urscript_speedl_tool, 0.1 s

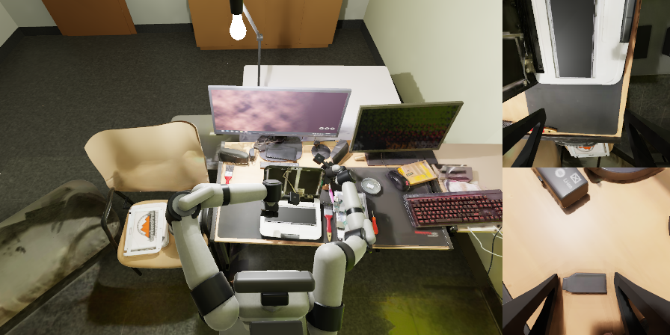R 316 1149 742, -47 80 36, 61 0 79, 61. L 60 989 490, 1 100 8, -8 8 -99, 84. Camera 1156, -1 82 57, 100 1 0

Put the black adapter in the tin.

speedl(in_tool([0.024, 0.005, -0.018, 0.02, 0.06, -0.05]), a=5) # right
rq_move(78) # right
speedl(in_tool([0.000, 0.000, 0.000, 0.00, 0.00, 0.00]), a=5) # left
rq_move(18) # left
